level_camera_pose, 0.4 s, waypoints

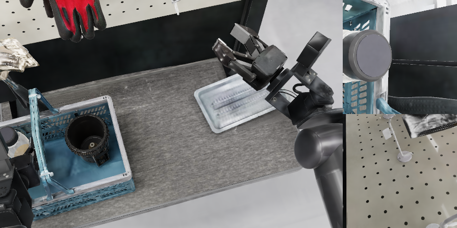R 113 633 476, -75 -14 65, 61 25 75, 63. L -342 811 304, -27 56 79, 94 0 33, 54. Camera 921, 0 90 43, 100 0 0
R528658369425486565561525575063 L414703326473556579594500533054

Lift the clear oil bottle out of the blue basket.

R528658369425486565561525575062 L415694325474556578595500532012
